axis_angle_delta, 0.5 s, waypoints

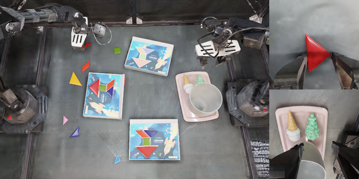R 127 -281 143, -2 -2 -100, 9 -100 2, 45. L 312 244 12, -1 0 -100, -99 11 1, 40. Camera -279 25 918, 37 -1 -93, -3 -100 0

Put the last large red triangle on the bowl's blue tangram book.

right position: 0.0 0.0 0.0; rotation: -0.74 0.67 -0.04 0.2; gripper: 4.5
left position: -0.1 -0.2 2.5; rotation: 0.59 0.77 -0.25 0.4; gripper: 3.1
